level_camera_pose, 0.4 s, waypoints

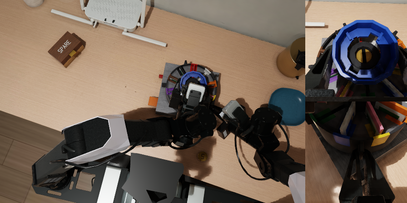R 190 833 164, -62 49 61, 70 0 72, 6. L 120 779 226, 23 40 89, 97 1 -26, 79. Camera 929, 0 98 22, 100 0 0
R548708291438549561570500572006 L530695306523540589597501474079

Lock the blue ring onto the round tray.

R547708291438550560569499572000 L530693306524540589597500474038
